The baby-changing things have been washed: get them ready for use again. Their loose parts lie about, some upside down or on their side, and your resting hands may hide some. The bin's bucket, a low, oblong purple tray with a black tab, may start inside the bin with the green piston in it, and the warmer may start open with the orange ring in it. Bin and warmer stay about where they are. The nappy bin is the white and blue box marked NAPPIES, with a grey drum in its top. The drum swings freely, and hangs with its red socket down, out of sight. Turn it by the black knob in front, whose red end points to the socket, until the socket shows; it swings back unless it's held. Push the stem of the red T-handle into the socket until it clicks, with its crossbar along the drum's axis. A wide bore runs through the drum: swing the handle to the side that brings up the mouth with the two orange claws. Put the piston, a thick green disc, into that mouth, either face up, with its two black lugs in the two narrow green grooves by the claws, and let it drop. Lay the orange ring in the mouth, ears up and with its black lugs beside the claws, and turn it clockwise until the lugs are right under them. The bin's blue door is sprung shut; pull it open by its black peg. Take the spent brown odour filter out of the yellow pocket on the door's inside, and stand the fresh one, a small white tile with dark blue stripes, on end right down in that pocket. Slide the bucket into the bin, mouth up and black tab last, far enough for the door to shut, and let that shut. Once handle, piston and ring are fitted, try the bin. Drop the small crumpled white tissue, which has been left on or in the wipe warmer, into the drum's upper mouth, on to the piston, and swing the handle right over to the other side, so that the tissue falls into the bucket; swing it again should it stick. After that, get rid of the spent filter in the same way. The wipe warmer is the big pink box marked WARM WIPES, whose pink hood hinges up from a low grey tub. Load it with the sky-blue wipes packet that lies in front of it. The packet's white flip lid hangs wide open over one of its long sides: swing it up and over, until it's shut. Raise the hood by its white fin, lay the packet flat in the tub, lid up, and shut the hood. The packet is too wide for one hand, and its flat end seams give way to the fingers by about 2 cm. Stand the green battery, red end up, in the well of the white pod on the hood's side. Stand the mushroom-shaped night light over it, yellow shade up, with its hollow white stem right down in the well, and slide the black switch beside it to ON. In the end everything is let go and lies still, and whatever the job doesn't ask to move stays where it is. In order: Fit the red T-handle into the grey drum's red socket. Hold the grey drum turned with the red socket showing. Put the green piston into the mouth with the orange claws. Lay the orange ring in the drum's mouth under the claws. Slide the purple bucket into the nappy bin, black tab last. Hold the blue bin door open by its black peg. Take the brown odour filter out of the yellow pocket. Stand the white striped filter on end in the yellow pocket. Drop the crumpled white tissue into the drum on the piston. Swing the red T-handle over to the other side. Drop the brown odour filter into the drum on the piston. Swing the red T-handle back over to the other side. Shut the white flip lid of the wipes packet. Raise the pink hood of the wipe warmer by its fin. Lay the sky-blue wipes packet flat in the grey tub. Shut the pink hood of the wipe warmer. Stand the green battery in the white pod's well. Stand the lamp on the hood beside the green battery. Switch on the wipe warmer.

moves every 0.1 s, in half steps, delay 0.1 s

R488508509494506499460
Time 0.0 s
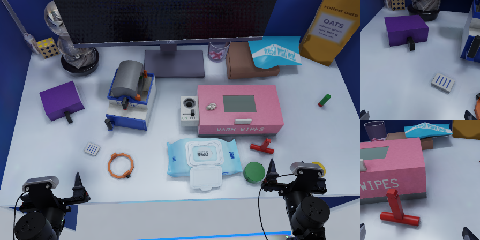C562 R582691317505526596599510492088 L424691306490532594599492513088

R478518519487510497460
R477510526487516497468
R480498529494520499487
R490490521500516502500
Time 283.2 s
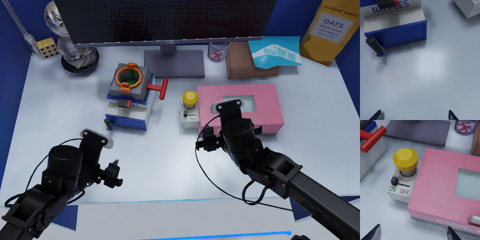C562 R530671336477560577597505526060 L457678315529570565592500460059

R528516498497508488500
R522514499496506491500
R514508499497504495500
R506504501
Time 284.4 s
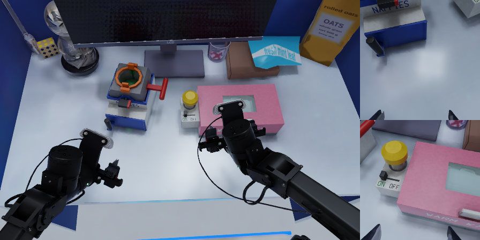C562 R533673336482562576597500522060 L457678315529570565592500460059

hold
hold
hold
hold
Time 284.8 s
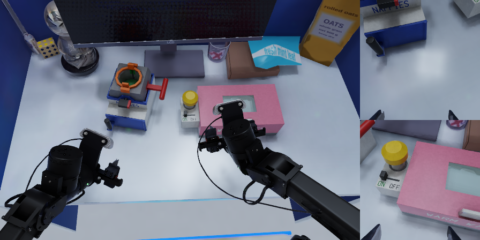C562 R533673336482562576597500522060 L457678315529570565592500460059

hold
hold
hold
hold
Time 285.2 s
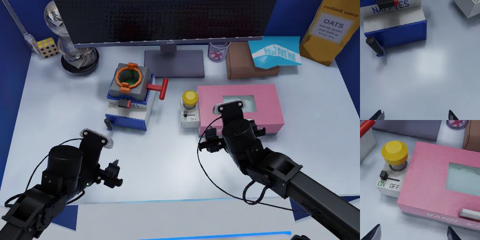C562 R533673336482562576597500522060 L457678315529570565592500460059

done
